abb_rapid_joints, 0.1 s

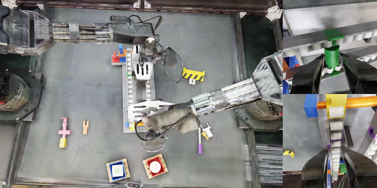R joints 16 21 6 -27 70 -66, -25 -43 75, 43 5 -90, -7 100 2, 20. L joints 13 33 -18 -6 84 9, 76 7 87, -15 12 -98, -99 -8 14, 26. Camera -209 -11 784, 29 0 -96, 3 -100 1
T_ROB_R: MoveAbsJ [16.5,21.3,6.4,-27.4,69.8,-66.3], vmax, fine, tool0;
T_ROB_R: g_MoveTo 20.4;
T_ROB_L: MoveAbsJ [12.9,33.5,-17.6,-6.0,83.5,8.8], vmax, fine, tool0;
T_ROB_L: g_MoveTo 25.7;

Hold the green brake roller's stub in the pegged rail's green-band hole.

T_ROB_R: MoveAbsJ [16.1,22.2,4.9,-27.5,70.0,-66.3], vmax, fine, tool0;
T_ROB_R: g_MoveTo 0.0;
T_ROB_L: g_MoveTo 0.0;
